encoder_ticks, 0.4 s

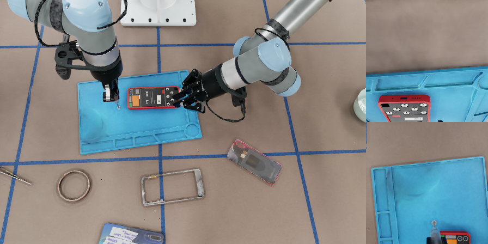R joints 34 -52 98 -96 112 -205, 447 -127 111, 0 0 -100, -100 0 0, 15. L joints -33 -126 -65 -171 -122 -180, 441 45 49, -1 -72 -70, 100 -1 0, 22. Camera 847 -4 805, -41 7 -91, 6 100 5
2435,1456,3159,956,3324,-287,15,1674,615,1303,102,664,-1,22

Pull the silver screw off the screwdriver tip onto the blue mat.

2435,1456,3159,956,3324,-289,0,1724,415,1492,116,714,2,22
